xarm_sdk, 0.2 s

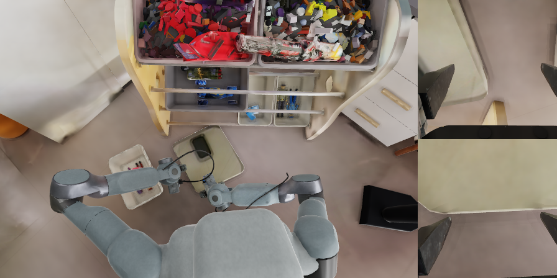R 255 23 49, 20 8 -98, 35 -94 0, 92. L 354 204 141, 23 4 -97, -15 99 1, 88. Camera 102 48 1452, 29 -3 -96, -9 -100 0
right.set_servo_cartesian([254.6, 23.0, 49.1, 179.9, -12.6, 20.5])
right.set_gripper_position(775)
left.set_servo_cartesian([353.8, 204.4, 141.5, 179.7, 13.3, -171.2])
left.set_gripper_position(734)

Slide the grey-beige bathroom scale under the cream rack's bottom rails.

right.set_servo_cartesian([257.4, 30.0, 52.8, 180.3, -13.0, 20.0])
right.set_gripper_position(773)
left.set_servo_cartesian([351.7, 205.2, 141.4, 179.7, 13.2, -170.5])
left.set_gripper_position(731)
